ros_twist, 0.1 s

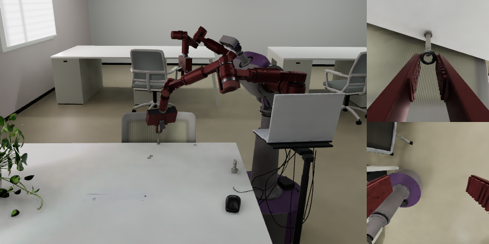R 289 -415 283, 2 3 -100, -5 -100 -3, 92. L 587 -42 94, 1 -48 -88, 100 2 0, 18. Camera 1087 1738 816, -32 -88 -34, -94 34 0

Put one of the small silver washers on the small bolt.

right_twist: {linear: {x: 0.000, y: 0.000, z: 0.000}, angular: {x: 0.00, y: 0.00, z: 0.00}}
right_gripper: {position: 0.092}
left_twist: {linear: {x: -0.005, y: -0.021, z: -0.032}, angular: {x: 0.00, y: 0.00, z: 0.00}}
left_gripper: {position: 0.004}
